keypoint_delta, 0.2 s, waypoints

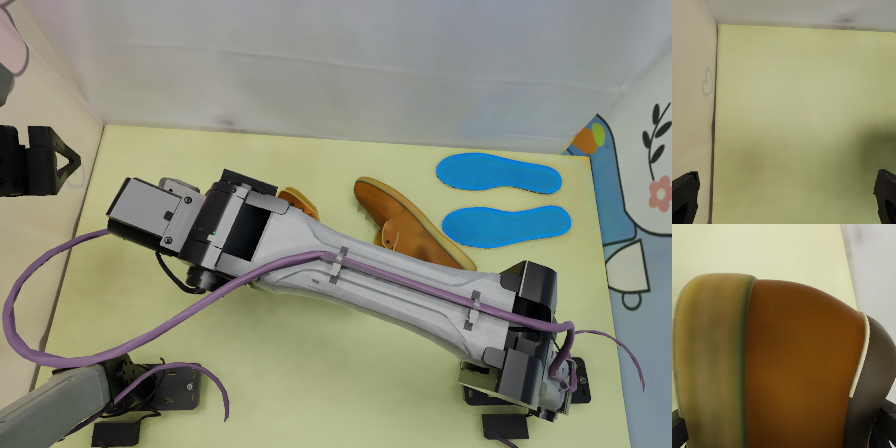R -130 527 173, -14 87 47, 34 -40 85, 72. L -347 419 205, 4 90 44, 100 -3 -3, 89. Camera 728, 1 96 29, 100 -1 0

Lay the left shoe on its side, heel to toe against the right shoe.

R516552538540499465530556396 L497496504501499508492497504
